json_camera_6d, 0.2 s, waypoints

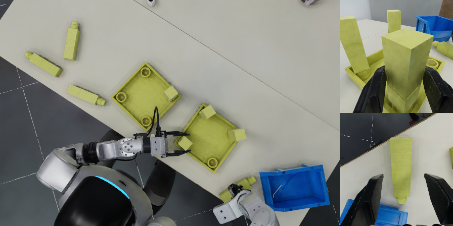R 202 252 968, -5 8 100, -50 -86 4, 51. L 51 90 958, 99 -5 10, 6 100 -5, 42. Camera 1043, 0 -5 -100
{"right": {"position": [0.202, 0.252, 0.968], "rotation": [-0.864, 0.498, -0.079, -0.502, -0.864, 0.044], "gripper": 0.051}, "left": {"position": [0.051, 0.090, 0.958], "rotation": [0.099, -0.053, -0.994, 0.055, 0.997, -0.047], "gripper": 0.042}}

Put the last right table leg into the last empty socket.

{"right": {"position": [0.201, 0.255, 0.969], "rotation": [-0.862, 0.500, -0.088, -0.505, -0.862, 0.051], "gripper": 0.052}, "left": {"position": [0.051, 0.090, 0.958], "rotation": [0.098, -0.052, -0.994, 0.055, 0.997, -0.047], "gripper": 0.000}}
